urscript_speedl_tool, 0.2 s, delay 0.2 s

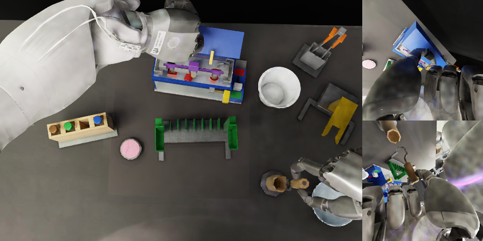R 220 664 -13, -56 82 -6, 20 6 -98, 15, tips -49 -76 196, -47 -98 196, -29 -70 100, -9 -76 95, 8 -85 85. L -1 644 284, 17 79 59, 99 -12 -11, 19, tips -44 83 192, -42 109 192, -23 78 97, -4 79 91, 17 85 83. Camera 866, -1 99 16, 100 1 0

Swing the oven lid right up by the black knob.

speedl(in_tool([0.000, 0.000, 0.000, 0.00, 0.00, 0.00]), a=5) # right
rq_move(255) # right
set_thumb([0.000, 0.000, 0.000]) # right
set_index([0.000, 0.000, 0.000]) # right
set_middle([0.000, 0.000, 0.000]) # right
set_ring([0.000, 0.000, 0.000]) # right
set_little([0.000, 0.000, 0.000]) # right
speedl(in_tool([0.036, 0.001, 0.038, 0.01, 0.07, 0.02]), a=5) # left
rq_move(224) # left
set_thumb([0.000, 0.000, 0.000]) # left
set_index([0.000, 0.000, 0.000]) # left
set_middle([0.000, 0.000, 0.000]) # left
set_ring([0.000, 0.000, 0.000]) # left
set_little([0.000, 0.000, 0.000]) # left
